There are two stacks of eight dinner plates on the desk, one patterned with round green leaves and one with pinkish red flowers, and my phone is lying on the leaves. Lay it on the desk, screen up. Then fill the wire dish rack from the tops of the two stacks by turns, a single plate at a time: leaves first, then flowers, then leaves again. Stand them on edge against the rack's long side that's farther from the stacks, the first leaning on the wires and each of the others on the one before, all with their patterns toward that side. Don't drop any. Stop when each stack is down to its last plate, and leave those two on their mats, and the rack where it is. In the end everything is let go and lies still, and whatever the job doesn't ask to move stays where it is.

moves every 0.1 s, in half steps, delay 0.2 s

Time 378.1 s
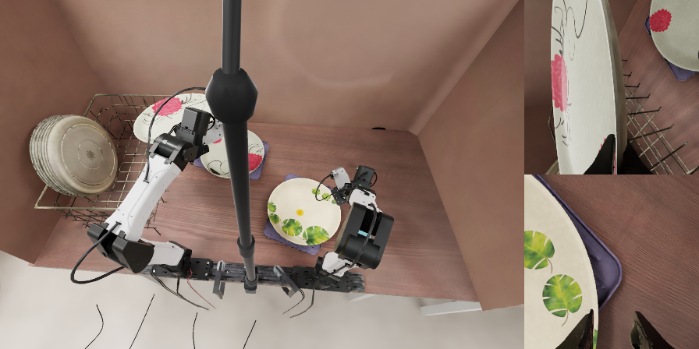C557 R588721378496583556590479537021 L448651391474560576541578452003

R486522481497496506500 L412504502503430494498
R488522481497496506500 L410508504501432494498
R488522481497498506500 L410512502499432492498
R489516485 L408520506497436488498
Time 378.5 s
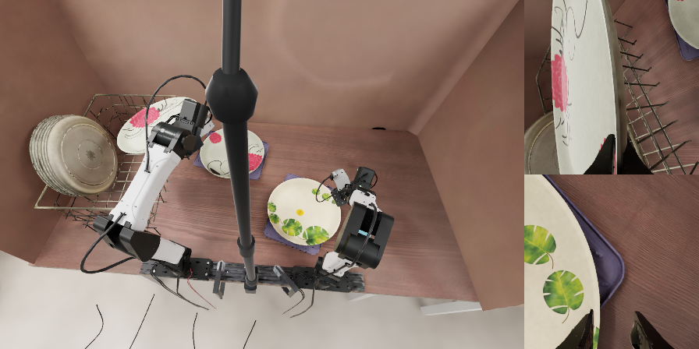C557 R587722378495583555590480538021 L439650390459564565558573464003

R491510493 L410526508497440484498
R496502498 L413536510492446479498
L419548509488454473498
L425560515485464465498
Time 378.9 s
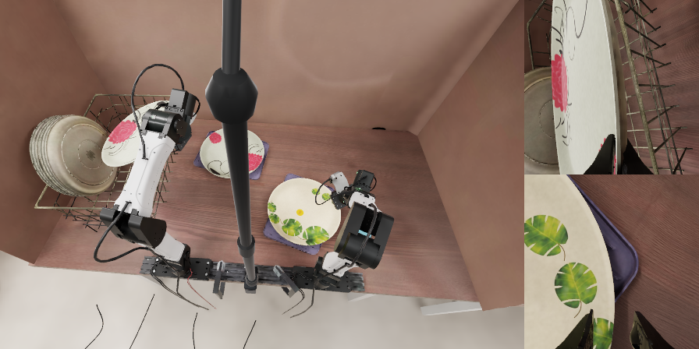C557 R586724376493584554590482539021 L426650390449570550573566482003

L431568516482472459498
L439570518482478459498
L447572517482482459498
L457568514483488463498
